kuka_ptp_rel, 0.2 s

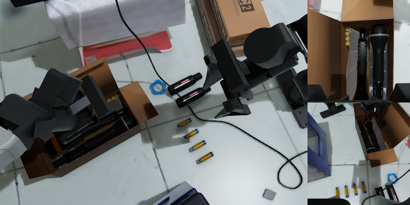R joints 0 72 71 -42 -1 0, 70 -149 226, 15 72 -67, 98 -22 -1, 74. L joints 11 100 87 -57 0 31, 211 174 138, 18 -30 -94, -98 -4 -18, 37. Camera -61 83 813, 31 -18 -93, -49 -87 0

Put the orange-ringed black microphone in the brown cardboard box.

L: PTP_REL {A1 0.16, A2 -0.05, A3 0.00, A4 0.00, A5 0.25, A6 0.11}
L: GRIP(37.2)
